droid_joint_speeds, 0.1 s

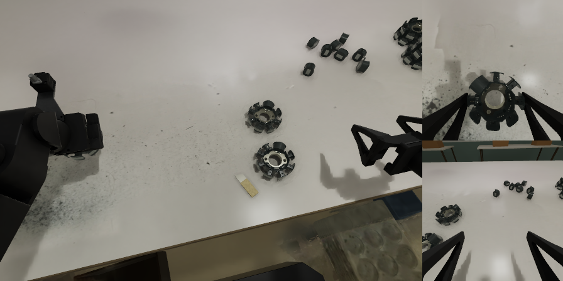R joints 2 5 -1 -112 -5 -1 42, 441 -226 112, 93 1 -38, 0 -100 0, 99. L joints 43 -42 -47 73 55 20 -60, 565 371 70, 46 4 -88, 2 -100 -4, 84. Camera 292 147 460, 47 -11 -88, -21 -98 1

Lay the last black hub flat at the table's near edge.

[0.00, 0.00, 0.00, 0.00, 0.00, 0.00, 0.00, 0.01, -0.20, -0.06, -0.01, 0.52, -0.06, 0.12, -0.04, 0.30]
